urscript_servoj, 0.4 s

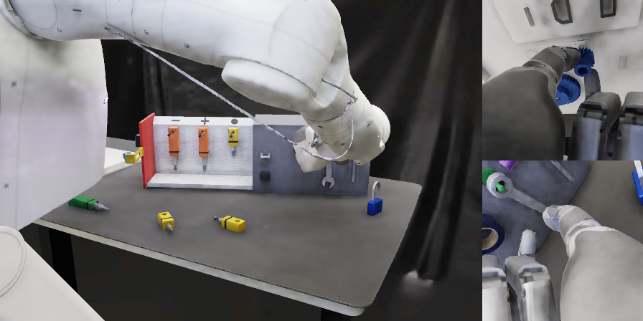R joints 35 -76 38 79 124 -43 -24, 490 -408 114, 96 -2 -30, 1 -100 9, 20, tips -42 -85 195, -38 -109 193, -23 -77 97, -3 -80 91, 15 -86 82. L joints 105 -54 -65 74 -61 -10 -15, 482 473 37, -3 6 -100, 87 48 0, 16, tips -39 87 194, -39 110 195, -20 77 100, 0 78 93, 19 82 85. Camera -416 -695 397, 84 46 -29, 48 -87 0
servoj([0.6038, -1.3178, 0.6609, 1.3765, 2.1659, -0.7453, -0.4119]) # right
rq_move(202) # right
set_thumb([-0.042, -0.085, 0.195]) # right
set_index([-0.038, -0.109, 0.193]) # right
set_middle([-0.023, -0.077, 0.097]) # right
set_ring([-0.003, -0.080, 0.091]) # right
set_little([0.015, -0.086, 0.082]) # right
servoj([1.8295, -0.9360, -1.1350, 1.2885, -1.0731, -0.1693, -0.2672]) # left
rq_move(214) # left
set_thumb([-0.039, 0.087, 0.194]) # left
set_index([-0.039, 0.110, 0.195]) # left
set_middle([-0.020, 0.077, 0.100]) # left
set_ring([0.000, 0.078, 0.093]) # left
set_little([0.019, 0.082, 0.085]) # left

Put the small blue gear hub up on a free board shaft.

rq_move(195) # right
set_thumb([-0.042, -0.086, 0.194]) # right
set_index([-0.038, -0.108, 0.192]) # right
set_middle([-0.023, -0.077, 0.098]) # right
set_little([0.015, -0.087, 0.082]) # right
servoj([1.8151, -0.9287, -1.1308, 1.2776, -1.0684, -0.1741, -0.2638]) # left
rq_move(255) # left
set_thumb([-0.040, 0.086, 0.195]) # left
